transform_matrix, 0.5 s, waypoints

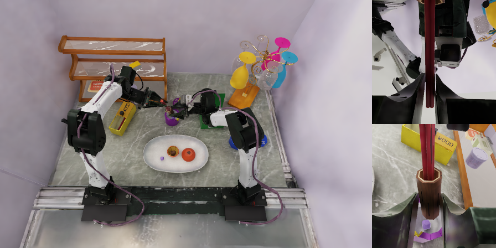R 390 36 118, -2 100 -7, 95 4 31, 28. L 352 67 235, -6 -89 -44, 92 -22 33, 11. Camera -156 5 976, 48 -4 -87, 0 -100 5
right matrix: -0.309 0.951 -0.023 0.390 0.057 0.042 0.997 0.036 0.950 0.306 -0.067 0.118; gripper: 0.028
left matrix: 0.390 0.919 -0.060 0.352 0.389 -0.223 -0.894 0.067 -0.835 0.325 -0.444 0.235; gripper: 0.011

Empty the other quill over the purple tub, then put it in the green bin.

right gripper: 0.000
left matrix: 0.393 0.917 -0.060 0.362 0.357 -0.213 -0.910 0.059 -0.847 0.336 -0.411 0.210; gripper: 0.000
